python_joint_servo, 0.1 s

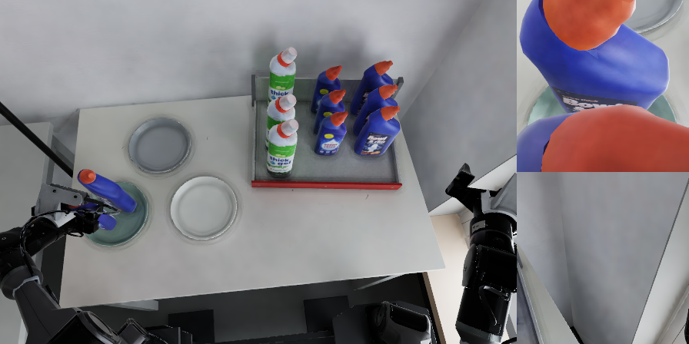R joints -24 48 -56 -12 41 12, 229 -431 346, 76 -46 -46, -52 -86 0, 93. L joints 44 79 -49 -54 59 91, 300 389 171, 63 -23 -74, -34 -94 1, 68. Camera 18 12 974, 39 -3 -92, -8 -100 0
right.servo_j([-0.427, 0.841, -0.969, -0.215, 0.708, 0.208])
right.gripper.move(0.093)
left.servo_j([0.766, 1.374, -0.856, -0.948, 1.023, 1.596])
left.gripper.move(0.068)

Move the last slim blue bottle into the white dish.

right.gripper.move(0.094)
left.servo_j([0.765, 1.369, -0.853, -0.960, 1.010, 1.594])
left.gripper.move(0.045)
